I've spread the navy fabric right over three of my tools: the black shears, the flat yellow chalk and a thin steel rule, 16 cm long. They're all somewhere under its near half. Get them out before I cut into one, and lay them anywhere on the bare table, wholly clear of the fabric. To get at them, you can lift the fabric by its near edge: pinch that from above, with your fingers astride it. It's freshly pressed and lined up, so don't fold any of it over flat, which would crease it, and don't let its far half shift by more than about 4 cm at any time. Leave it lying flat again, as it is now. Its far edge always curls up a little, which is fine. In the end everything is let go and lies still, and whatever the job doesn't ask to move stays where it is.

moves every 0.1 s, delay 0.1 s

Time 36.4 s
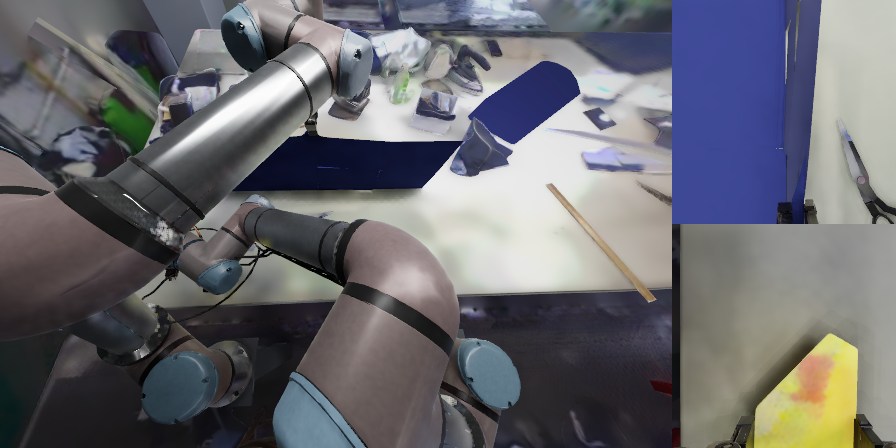C564 R415687296501600499496501600063 L486616380500600500502500400009

R500510491
R501507495
R500503498
hold
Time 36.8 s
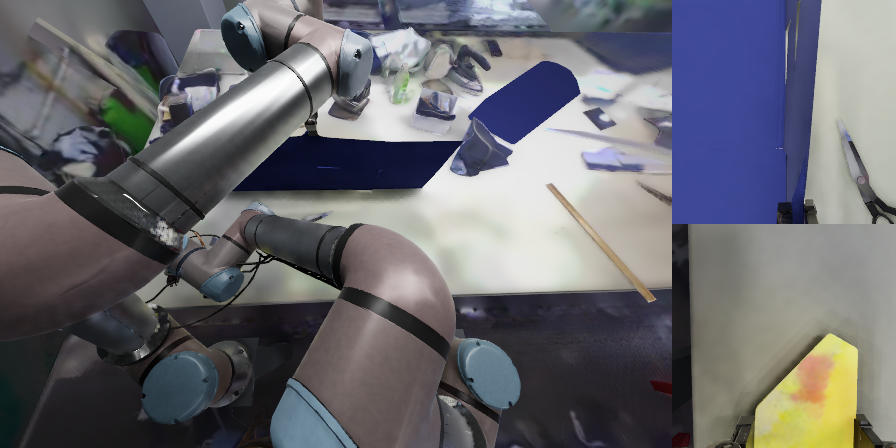C564 R415690293501600499498501600063 L486616380500600500502500400009

hold
hold
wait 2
R500499500500500501517
R500499500500500501517
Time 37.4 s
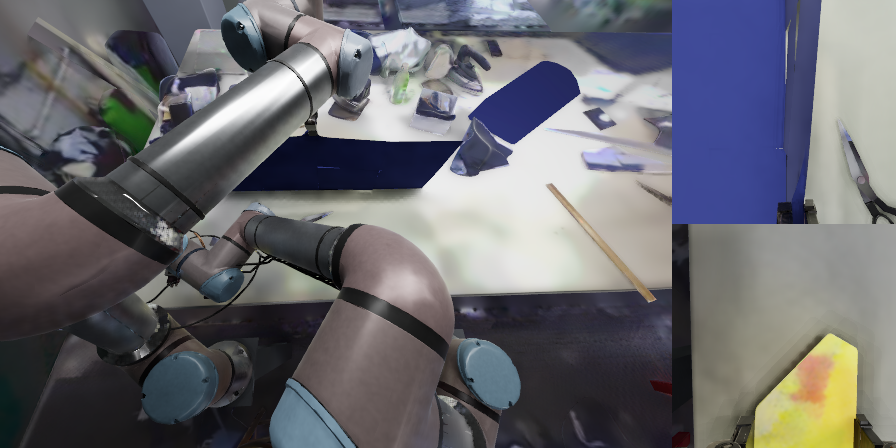C564 R415690293501600499498501600063 L486616380500600500502500400009

R500485501500502501517
R500472501500503500517
R499458517500506500495
R497449532501509500481
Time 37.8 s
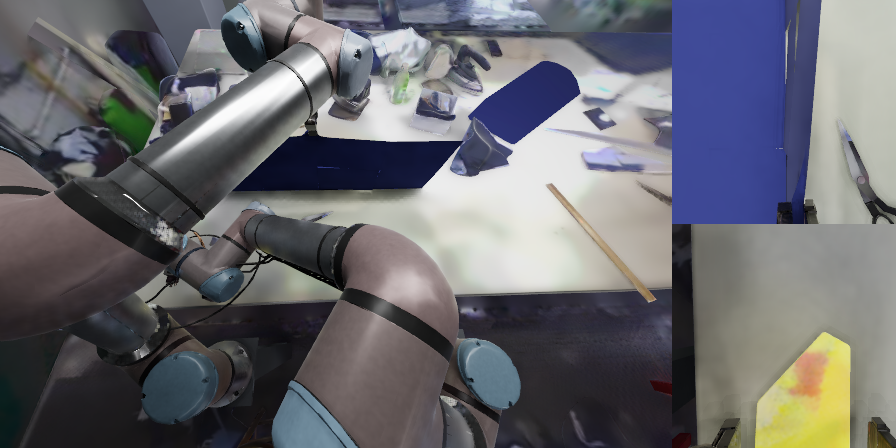C564 R415688293501600499499501600080 L486616380500600500502500400009

R495457555501511500480
R494468573501511500480
R494479580500511500488
R494490580500510500500
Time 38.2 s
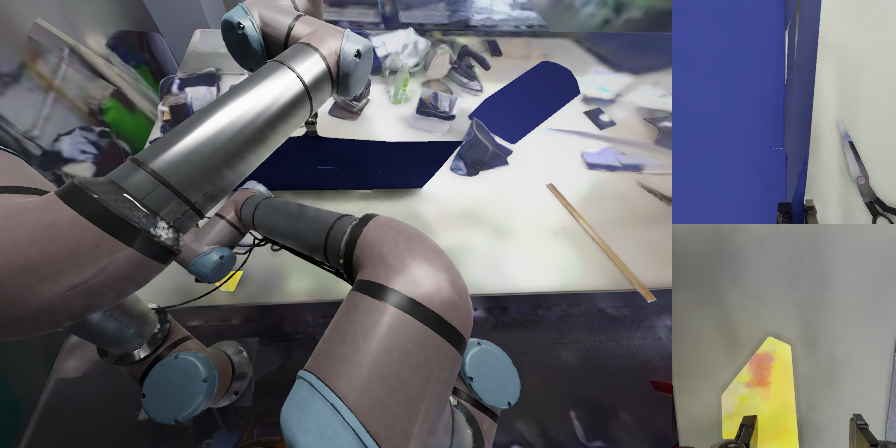C564 R414677304500600500507500600060 L486616380500600500502500400009

R496495567500508500500
R496498554500506500500
R498499536500504500500
R499500522
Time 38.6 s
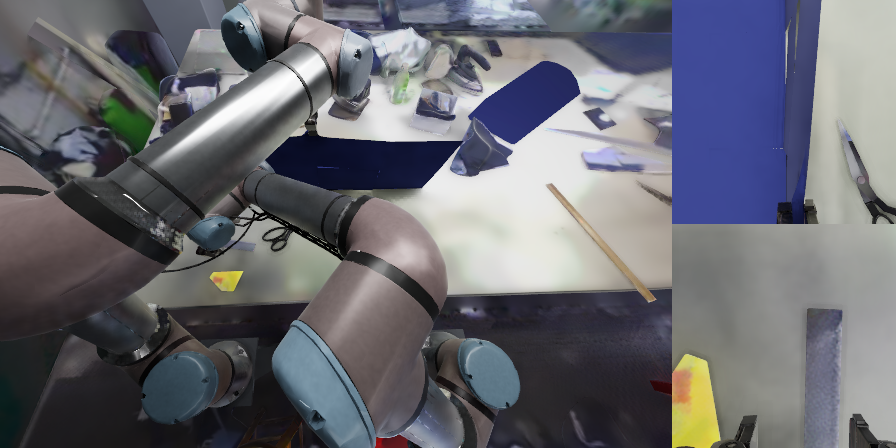C564 R413675320500600500514500599060 L486616380500600500502500400009

R500501512
R500501506
R500501502
hold
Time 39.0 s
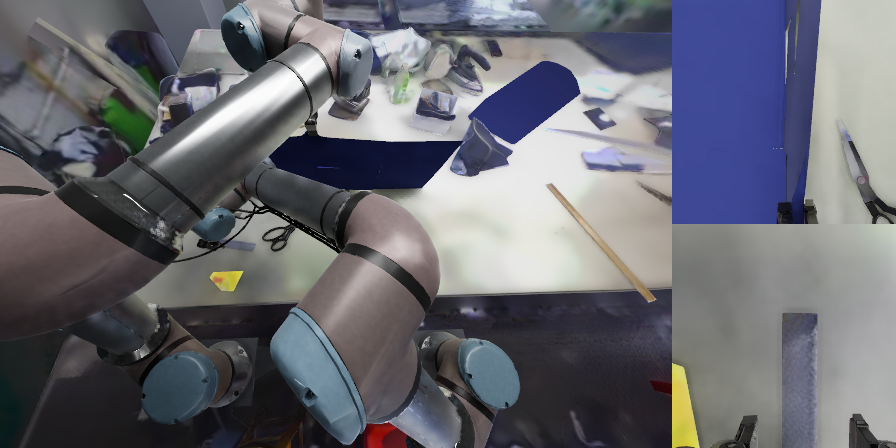C564 R413675324500600500516500599060 L486616380500600500502500400009

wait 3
R499513499
R499525499500499500500
R499533500
R499536499
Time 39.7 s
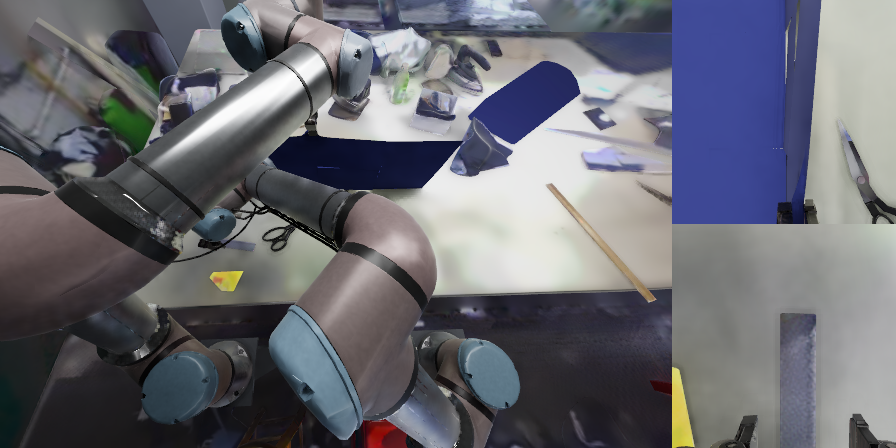C564 R413678325500600500516500599060 L486616380500600500502500400009

R499533499
R499530499
R500526499
R500523499
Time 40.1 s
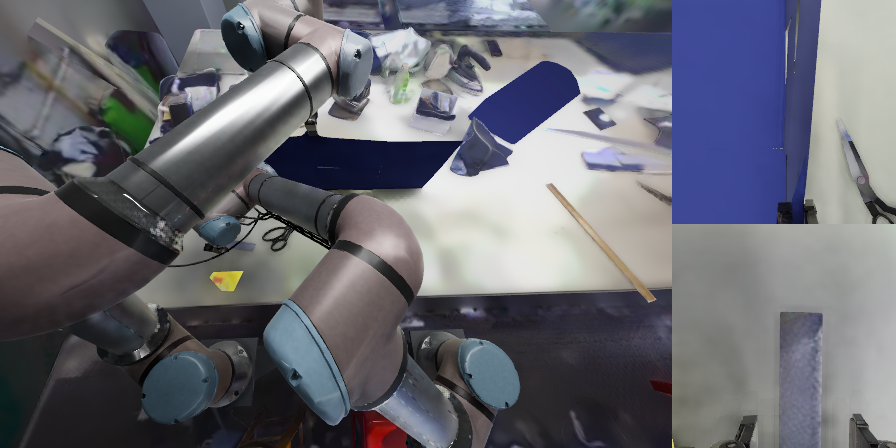C564 R413686325500600500515500599060 L486616380500600500502500400009

R500517499
R500511499
R500506499
R500503499
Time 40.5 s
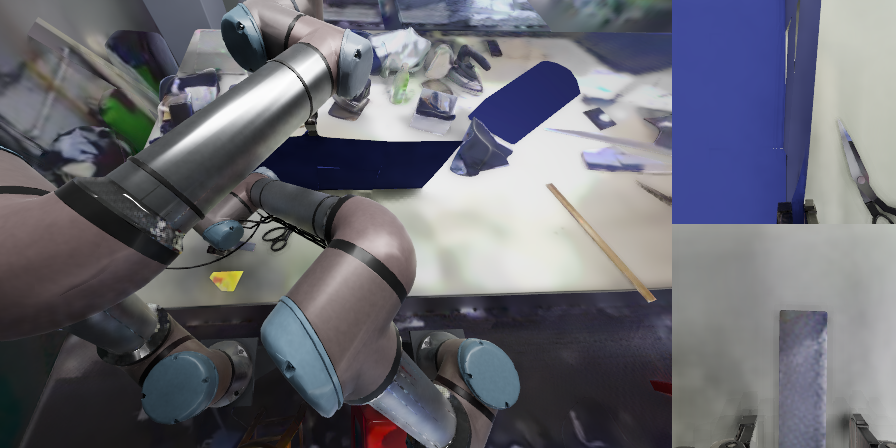C564 R413690325500600500515500599060 L486616380500600500502500400009

hold
hold
hold
hold
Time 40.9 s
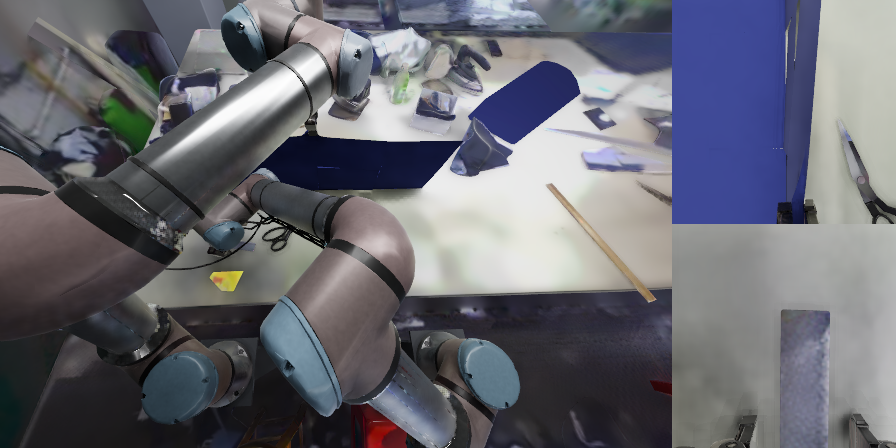C564 R413691325500600500515500599060 L486616380500600500502500400009

hold
R500499500500499500482
R500499500500499500482
R500499500500499500472
R500499501500500500472
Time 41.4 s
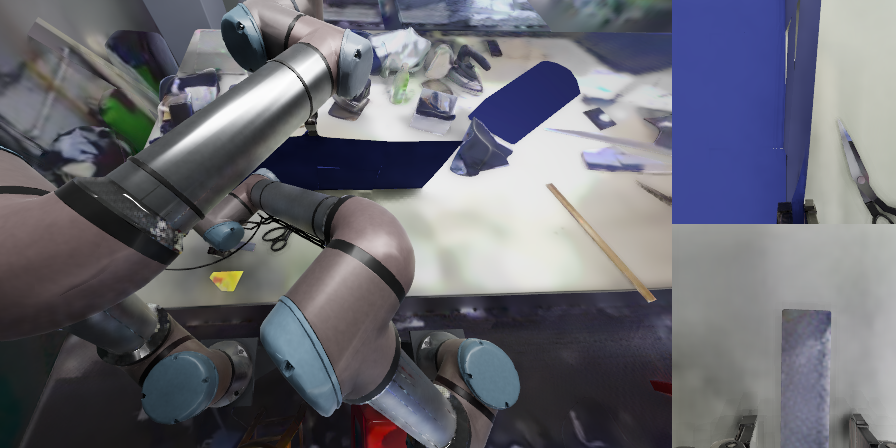C564 R413691324500600500514500599055 L486616380500600500502500400009

R500499501500500500468
R499499501500500500477
R499499501500500500483
R499499501500500500487
